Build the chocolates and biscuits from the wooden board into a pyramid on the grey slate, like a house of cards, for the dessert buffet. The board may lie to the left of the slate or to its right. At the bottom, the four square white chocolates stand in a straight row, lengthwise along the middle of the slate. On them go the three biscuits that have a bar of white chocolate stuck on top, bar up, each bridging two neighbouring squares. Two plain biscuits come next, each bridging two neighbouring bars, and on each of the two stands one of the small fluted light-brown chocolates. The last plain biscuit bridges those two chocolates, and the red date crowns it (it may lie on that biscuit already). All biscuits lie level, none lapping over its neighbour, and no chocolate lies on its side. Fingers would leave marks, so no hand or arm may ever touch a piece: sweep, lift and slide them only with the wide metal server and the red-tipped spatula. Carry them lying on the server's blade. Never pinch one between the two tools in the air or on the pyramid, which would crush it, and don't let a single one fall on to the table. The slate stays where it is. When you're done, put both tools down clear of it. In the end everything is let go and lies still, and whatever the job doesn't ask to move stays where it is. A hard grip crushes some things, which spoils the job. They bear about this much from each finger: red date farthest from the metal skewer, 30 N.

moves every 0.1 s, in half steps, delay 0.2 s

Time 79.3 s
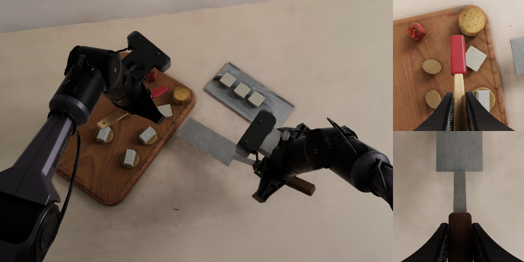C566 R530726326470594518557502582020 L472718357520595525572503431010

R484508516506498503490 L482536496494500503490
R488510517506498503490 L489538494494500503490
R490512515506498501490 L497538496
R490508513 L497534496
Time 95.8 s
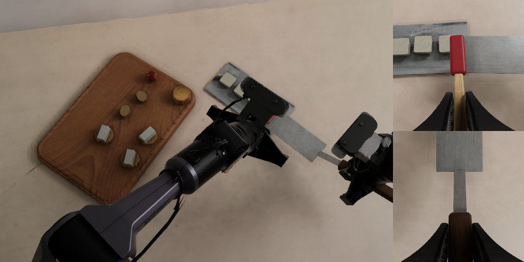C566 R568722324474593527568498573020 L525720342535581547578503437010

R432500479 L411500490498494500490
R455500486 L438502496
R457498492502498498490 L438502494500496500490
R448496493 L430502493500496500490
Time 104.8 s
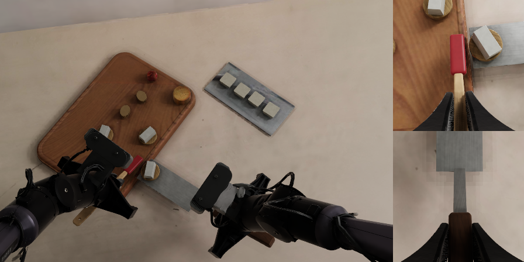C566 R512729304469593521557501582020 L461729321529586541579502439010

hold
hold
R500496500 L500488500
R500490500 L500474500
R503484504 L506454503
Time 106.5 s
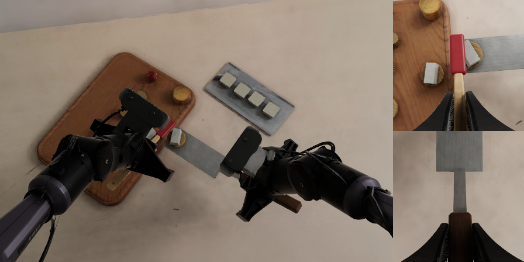C566 R525723320470593524558498581020 L479715334531584544579503439010

R537508539496504499490 L557510530
R541508544 L564510535500502498490
R549506553 L575510542
R537506537 L557510530
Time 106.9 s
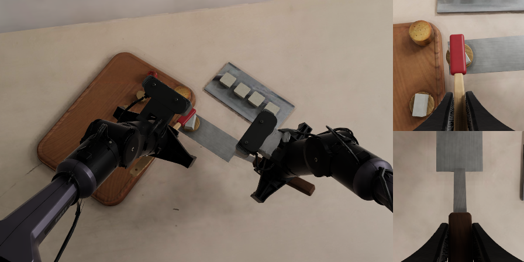C566 R533723329471593524560498580020 L490715342533583545579502439010

R537508537498502502490 L557512528500504500490
R541508542498504502490 L564512533502504500490
R549508553 L575510540
R535506539 L557510528500502498490
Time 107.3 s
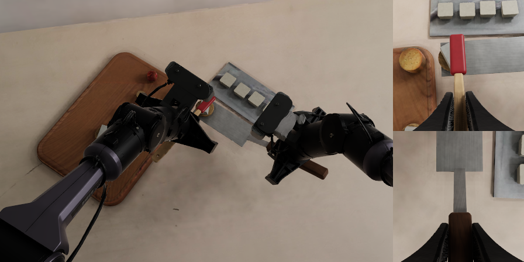C566 R540723336472593525561497580020 L500716348534582546579502438010

R535508537496504501490 L555520527500502498490
R537508539496504501490 L561528530
R543508544496504501490 L568532533500502498490
R534508535 L557530524
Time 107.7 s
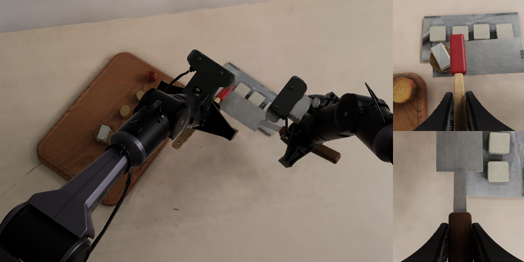C566 R546723344472593525562497579020 L509717355535581547578502438010

R523510523 L542536516
R514510514 L529540510500502500490
R511510510 L525540507
R509510507 L524536505
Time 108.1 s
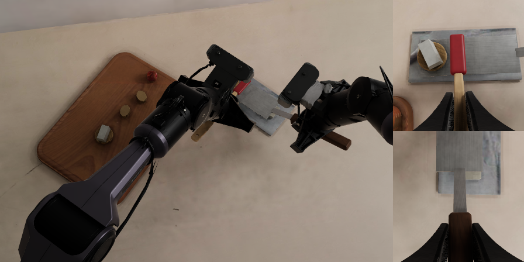C566 R551723350473593526562497578020 L516722359536581547578502438010

R507510505 L522526505
R506514503496504503490 L516518504
R506518503496504503490 L509516505
R506522503 L507518507
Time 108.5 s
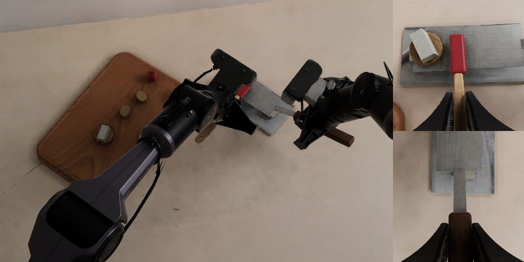C566 R552724351473593525562497578020 L517726360535582546578501438010

R506518503 L505518505
R506518503 L501520506
R507518505 L501522506
R505516505 L502520502
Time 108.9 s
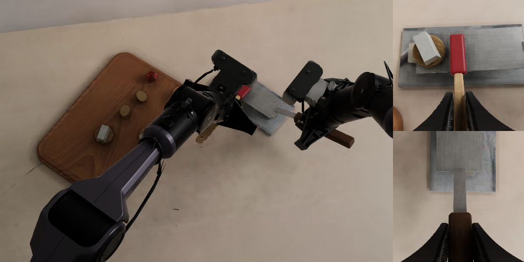C566 R553725351472593524562498578020 L517727360536581547578502437010

R504514503 L502518500
R504512501 L502516500
R504510501 L502514500
R504510501 L502514500
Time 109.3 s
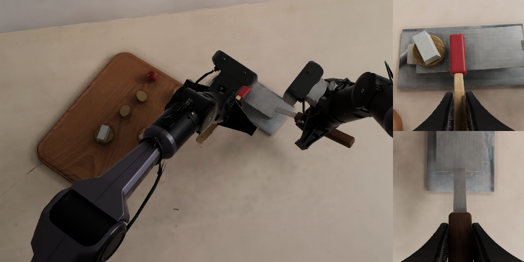C566 R553726351472593524562498578020 L518728361536581547578502437010

R502508498 L502514500
R501506496 L500512500
R501504496 L500508500
R500504498
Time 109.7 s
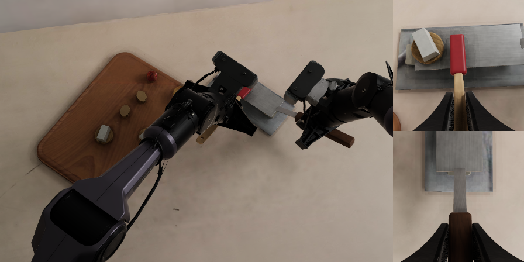C566 R554727352472593524563499577020 L518729361536581547577502437010

hold
hold
hold
hold
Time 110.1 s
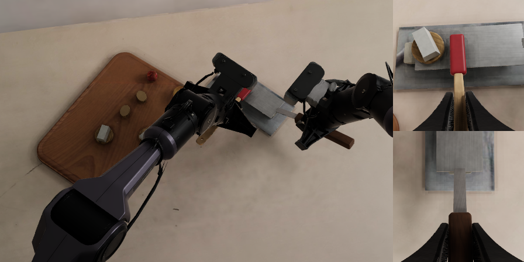C566 R554728352472593524564499577020 L518730361536581547577502437010

R500502500 L500504500
R502504500 L498508500
R502506500 L498514500
R502508498 L496520499
R502508500 L498518500
R500506500 L498516500
L500508500
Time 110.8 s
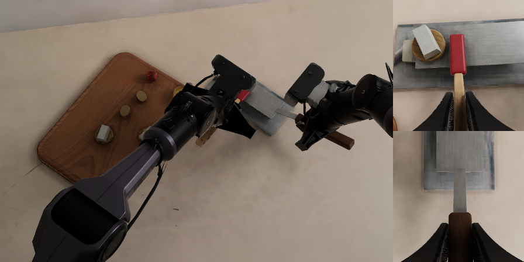C566 R554729351472593524563499577020 L517732361536581547577502437010

L500504500
hold
hold
hold
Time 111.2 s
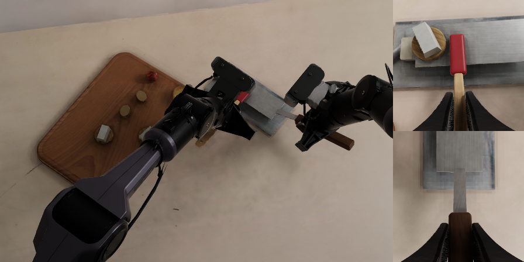C566 R554729352472593524564499577020 L517733361536581547577502437010

hold
L498502502
L496502501
R500494500502500500490 L493502505
R502486502504500501490 L489502507502498500490
R504488499 L491502505
R507490495504502501490 L496500503
R509490493 L496498501
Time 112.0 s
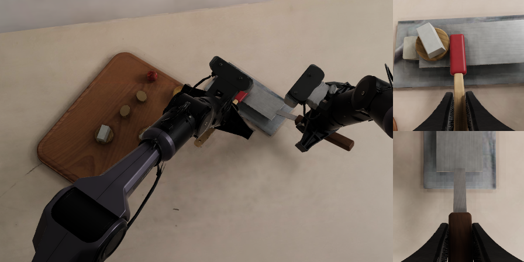C566 R554729351472593524563500577020 L517734361536580547578502437010

R511490491504504501490 L496498499
R511490491 L496498499
R511490491 L496498501
R511488491504504499490 L496496501
